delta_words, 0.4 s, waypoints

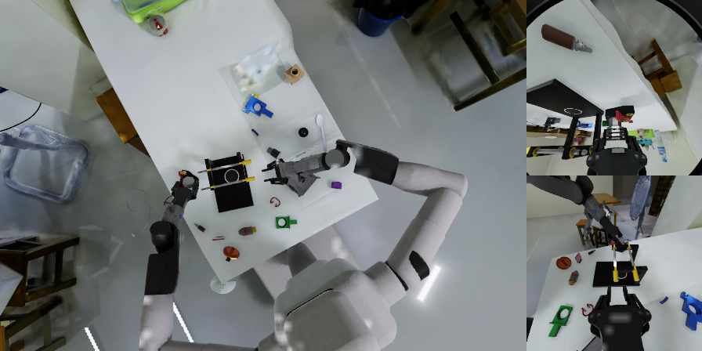R 5 1170 65, -85 50 -17, -20 1 98, 27. L -281 1229 42, 13 71 69, -98 1 18, 40. Camera 1318, -1 100 5, 100 1 0

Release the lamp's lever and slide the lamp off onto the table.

R up 1 tipaway 0 close 1 L down 18 away 1 tipaway 0 close 40
